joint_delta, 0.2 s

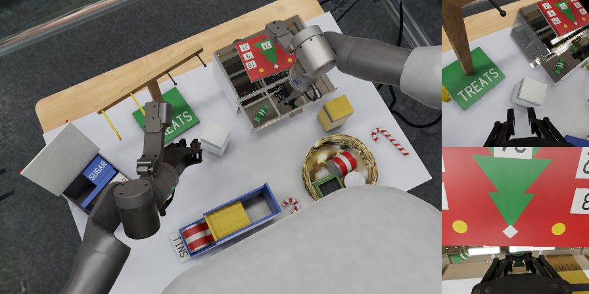R joints 41 44 -75 -73 111 48 -41, 396 -282 56, 5 -1 -100, 1 -100 1, 16. L joints -16 31 57 -102 -65 34 26, 374 -19 147, 46 -51 -73, -49 -83 27, 20. Camera 123 31 1012, 24 -12 -96, -44 -90 0

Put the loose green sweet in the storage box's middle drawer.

R500500500500500500500484 L461496555512572505456499
